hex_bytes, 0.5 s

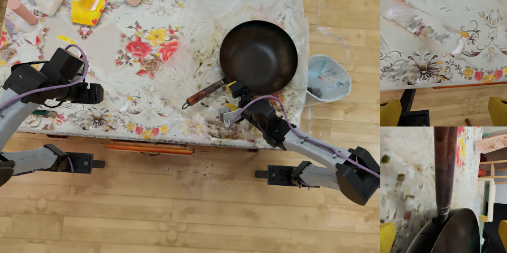R 180 899 270, -57 48 67, -15 -86 50, 94. L -308 799 242, 13 97 19, 99 -12 -7, 79. Camera 1036, 4 98 17, 100 -4 0

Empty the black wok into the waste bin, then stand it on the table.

7FF80180180A8007FD00E800800800800800800281
